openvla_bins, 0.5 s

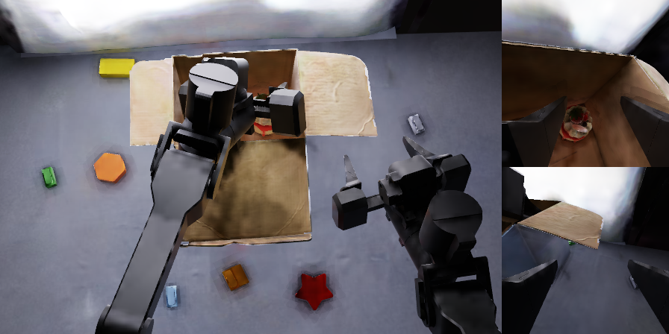R 181 -19 796, -28 -75 60, 95 -29 8, 86. L 17 -120 838, 44 -53 73, 89 15 -43, 65. Camera 893, 0 -29 -96

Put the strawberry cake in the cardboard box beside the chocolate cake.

125 111 138 133 126 128 255 128 130 115 131 117 129 196
